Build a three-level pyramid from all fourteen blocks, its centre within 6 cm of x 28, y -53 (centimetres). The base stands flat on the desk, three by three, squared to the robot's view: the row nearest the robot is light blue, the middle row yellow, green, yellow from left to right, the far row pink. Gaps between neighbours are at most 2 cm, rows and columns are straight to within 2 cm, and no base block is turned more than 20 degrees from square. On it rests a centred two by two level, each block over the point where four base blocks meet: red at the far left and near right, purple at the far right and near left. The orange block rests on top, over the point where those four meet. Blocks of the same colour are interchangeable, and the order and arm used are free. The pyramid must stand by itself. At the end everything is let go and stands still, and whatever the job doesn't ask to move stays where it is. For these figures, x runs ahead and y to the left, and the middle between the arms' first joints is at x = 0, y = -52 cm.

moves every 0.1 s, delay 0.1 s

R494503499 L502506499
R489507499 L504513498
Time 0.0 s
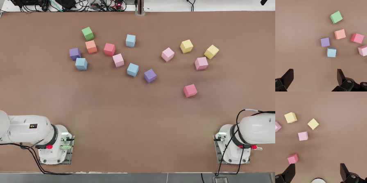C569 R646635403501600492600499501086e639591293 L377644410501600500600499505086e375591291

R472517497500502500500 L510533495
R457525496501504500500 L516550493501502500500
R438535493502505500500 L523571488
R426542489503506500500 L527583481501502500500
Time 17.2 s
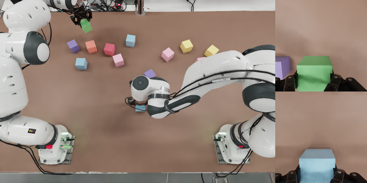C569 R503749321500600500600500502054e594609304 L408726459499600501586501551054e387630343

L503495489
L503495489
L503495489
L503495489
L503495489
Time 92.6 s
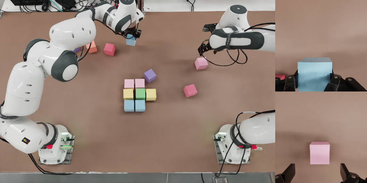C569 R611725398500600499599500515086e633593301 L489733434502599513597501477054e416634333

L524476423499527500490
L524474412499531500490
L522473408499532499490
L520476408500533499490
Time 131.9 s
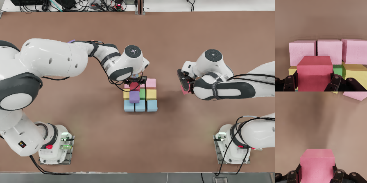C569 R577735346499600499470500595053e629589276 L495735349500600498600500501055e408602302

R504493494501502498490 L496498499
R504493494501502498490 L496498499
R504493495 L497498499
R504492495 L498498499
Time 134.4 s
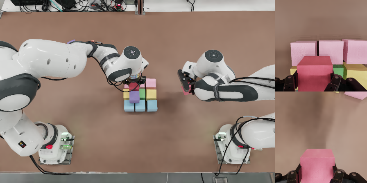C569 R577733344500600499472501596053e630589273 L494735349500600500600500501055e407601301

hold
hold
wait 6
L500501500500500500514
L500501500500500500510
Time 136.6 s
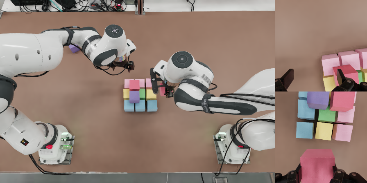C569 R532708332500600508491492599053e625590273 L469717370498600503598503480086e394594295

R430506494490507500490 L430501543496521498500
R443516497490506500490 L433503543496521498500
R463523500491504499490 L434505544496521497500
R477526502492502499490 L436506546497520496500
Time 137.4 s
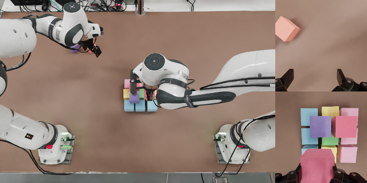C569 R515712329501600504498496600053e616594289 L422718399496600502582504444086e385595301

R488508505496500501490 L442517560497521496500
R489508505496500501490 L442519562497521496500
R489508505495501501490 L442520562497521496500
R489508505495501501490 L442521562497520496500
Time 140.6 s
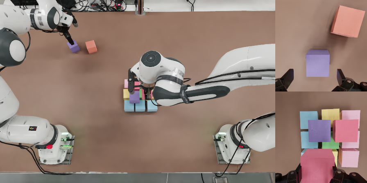C569 R512715331500600500499500600053e613595294 L382735434500600500553500415086e378611329

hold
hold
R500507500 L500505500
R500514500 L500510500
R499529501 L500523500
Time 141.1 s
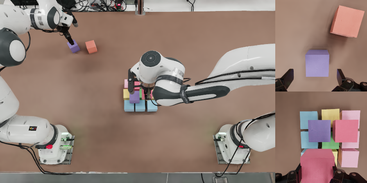C569 R512715331501600500498500600053e613596296 L382735434500600500553500415086e378612330

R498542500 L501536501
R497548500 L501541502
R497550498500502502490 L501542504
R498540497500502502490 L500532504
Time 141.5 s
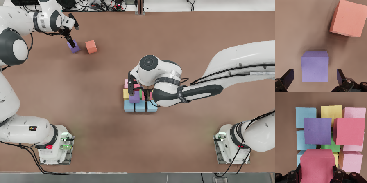C569 R512727332502600500496500600053e609599301 L382744433500600498552499415086e378614332

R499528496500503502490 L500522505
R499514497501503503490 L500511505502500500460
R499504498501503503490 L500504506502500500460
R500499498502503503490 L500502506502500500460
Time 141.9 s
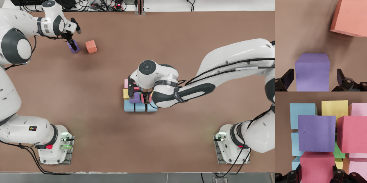C569 R511734331502600498496502600053e606602305 L382749432500600498553498415070e378617335

R500498498502503502490 L500502506502500500460
R501498498502503502490 L500496504502500500460
R501498498502502502490 L500488504502500500460
R501498499502502502490 L501479502502500500460
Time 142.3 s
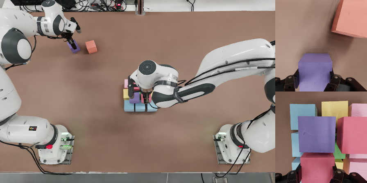C569 R511734331502600498496502600053e606602306 L382748433500600498553499415054e378616334

R501498499502502502490 L502471500501500500460
R501498499502502502490 L506459494
R501498499502503502490 L510451490
R501498499502503502490 L513446487
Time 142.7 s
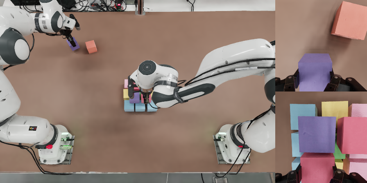C569 R511734331502600499497501600053e606602305 L383739434500600499552499415054e378613331

R502499498501502502490 L514445485
R503499498 L512458485
R503499499 L510473484
R503499499 L506489486501497501490
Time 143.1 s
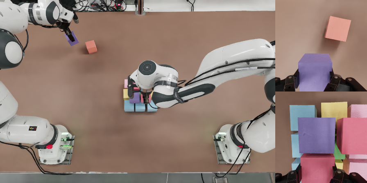C569 R511734331502600499497501600053e606602305 L387724432501600499550499414054e378608325

R503499498 L503499489500497501490
R503499498 L501503491500497501490
R503499498 L501503494501497501490
R503499498 L501502495501497501490
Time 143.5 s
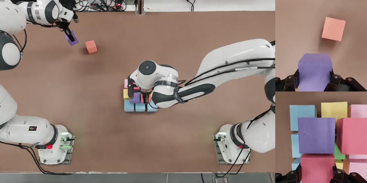C569 R511734331502600499497501600053e606602305 L388724431501600499550498413054e378606323

R503499498 L501501496501497501490
R504499499 L501500496501497501490
R504498499 L501500497501497501490
R505497500 L501500497501497501490
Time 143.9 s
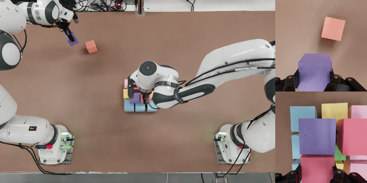C569 R510735331500600499497501600053e606602305 L388724430501600499550498413054e378606323

R505497500 L501500497501497501490
R505496500 L501500497501497501490
R505496501 L501500497501497501490
R505496501 L501500497501497501490
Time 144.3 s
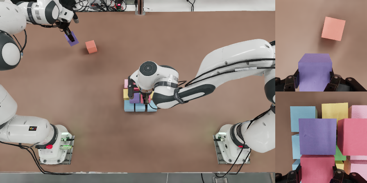C569 R510735331500600499498501600053e606602305 L388724430501600498551498414054e378606323

R505496501 L501500497
R505496501
R505496501
R505497501 L498499500
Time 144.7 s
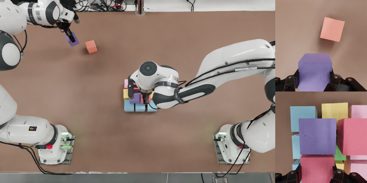C569 R511735331500600499498501600053e606602305 L389724429501600498552498415054e378606323

R504497501 L497499500
R502498500 L498499500
L498499500
L498500500
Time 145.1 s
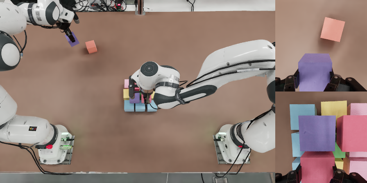C569 R512734331501600500498500600053e607601304 L389724429501600499553499415054e378606322

L498500501
L498500501
L498500501
R500500500500500500514 L503498497
R500501500500500500511 L508497494501501501490
R500491499500500500511 L523493484501503501490
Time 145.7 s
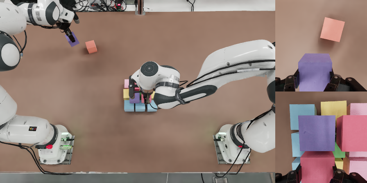C569 R512734331500600500498500600057e607601304 L390724429501600499553499415054e379605321

R500480499500500500507 L536489475501505501490
R502464501 L553485463500507501490
R506451500 L564482455500509501490
R521451507499499499522 L569481450501510501490
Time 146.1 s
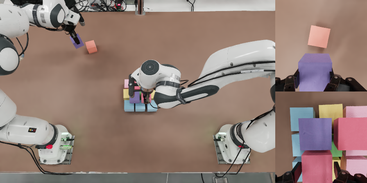C569 R511728332499600501500499600064e610599300 L404721421502600499548498412054e382602316

R534457514498499499522 L569480449501510502490
R556469525498498498521 L567481449501510502490
R572478533498498498510 L565482451501510502490
R583484538 L564484452501511503490
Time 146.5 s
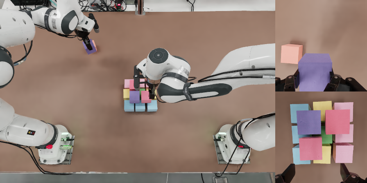C569 R523716340499600501500499600086e617594291 L428715405502600499539498408054e386597306

R587486540 L564485452501511503490
R588487540 L565485452501511503490
R586488538 L565485453501511503490
R583490537 L564485454501510504490
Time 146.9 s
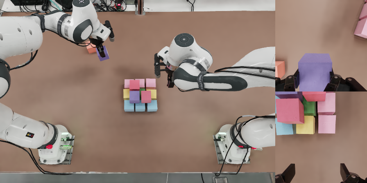C569 R550714355501600501500499600086e625590281 L451711390503600499529498404054e389595299

R581493537 L564486455501510504490
R571495532498498501500 L565487456501510504490
R561497528498498501500 L567487458501511503490
R541499519498498502500 L569489460501511503490
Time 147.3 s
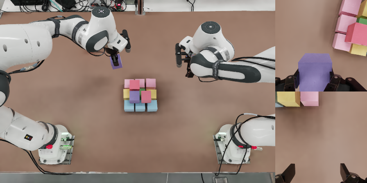C569 R576713368502600502501498600086e629589277 L472708373503600499520499402054e392594296

R525499512498497502500 L571493462501511503490
R509499505498497502500 L574497464500511503490
R499498500498497502500 L576501465500510503490
R495498498499497502500 L571506471500509503490
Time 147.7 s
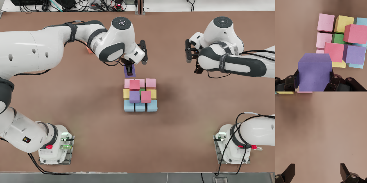C569 R583713371502600501501499600086e630589277 L493705357502600500509500400054e398596295

R494498498499497502500 L565510476500508503490
R494498498499497502500 L550514486499506503490
R494498498499497502500 L538517494499505503490
R494497498499497502500 L523518503500503502490
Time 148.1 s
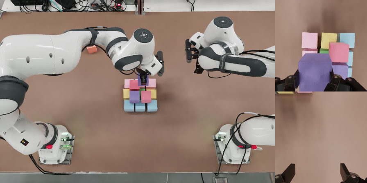C569 R583713371502600501501499600086e631589277 L509708347502600499502499400054e405599299

R494497498499497502500 L513518509
R494497498499497502500 L508514511
R494498498499498502500 L507511511
R494498498 L507506512
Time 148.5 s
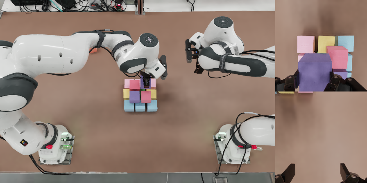C569 R583713371502600501500499600086e631589277 L511713346500600498501498400054e408602302

R494498498 L507503511
R494498498 L507502511
R494498499 L507501511
R495498499 L507501511
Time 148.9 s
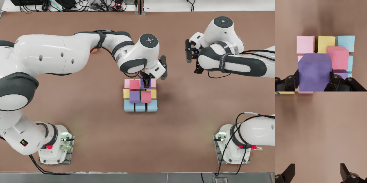C569 R583713371501600500500500600086e631589277 L511714346500600498501498400054e408602302

R496498499 L507502511
R497498499 L507502511
R497498499 L507502511
R497498499 L507502511
R497498499 L507502511
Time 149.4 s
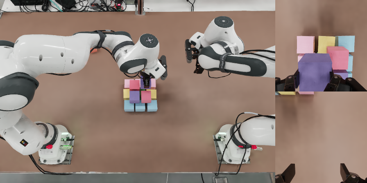C569 R583713371500600500499500600086e631589276 L511714346500600499501499400054e409602303

R497498499 L507501509
R497499499 L506501506
R498499500 L504501503
L502500501
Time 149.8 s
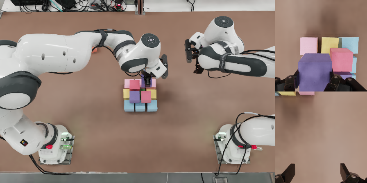C569 R582713371500600500499500600086e631589276 L512714349500600500501500400054e409603304

hold
hold
hold
L498499501
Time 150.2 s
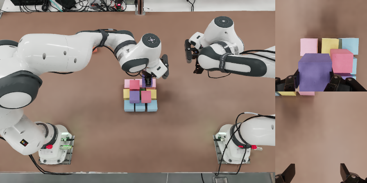C569 R582713371500600500499500600086e631589276 L513714349500600500501500400054e410604304

L498500501
L498500500
hold
hold
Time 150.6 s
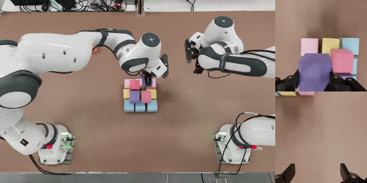C569 R582712371500600501499499600086e631589276 L513714349501600500501500400054e410604304

hold
hold
hold
hold
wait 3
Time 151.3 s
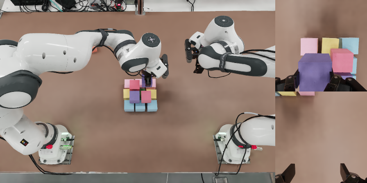C569 R582712371500600500499500600086e631589276 L512714349500600500501500400054e410604305

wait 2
L501507502
L501515504
L502530504
L503544504
L504549504
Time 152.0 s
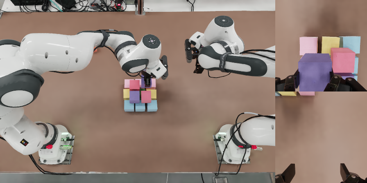C569 R582712371500600500499500600086e631589276 L512719349499600500500500400054e411606307

L503550503
L501538502
L500526502
L500512502
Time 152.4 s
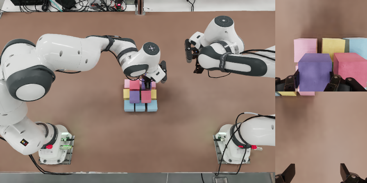C569 R582712371500600500499500600086e631589276 L513733349499600498500498400054e415610311

L500503502
L500499502
L500499502
L499499502
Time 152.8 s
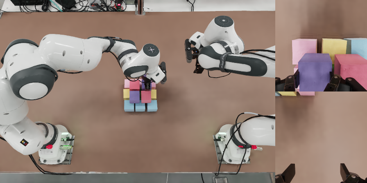C569 R582712371500600500499500600086e631589276 L513734350499600498500498400054e415611312

L498499501
L497499499
L496499499
L496499499
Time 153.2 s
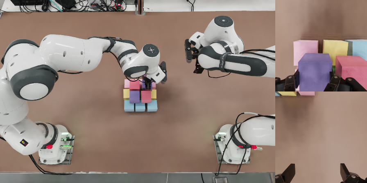C569 R582713371500600500499500600086e631589277 L514734350500600499500499400054e416611312

L496499499
L496499499
L496498499
L496498499
L497498499
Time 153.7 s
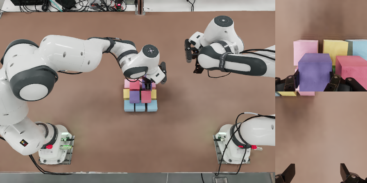C569 R582713371500600500499500600086e631589277 L513734350500600500501500400054e416611311

L498499500
hold
hold
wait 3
L500500500500500500514
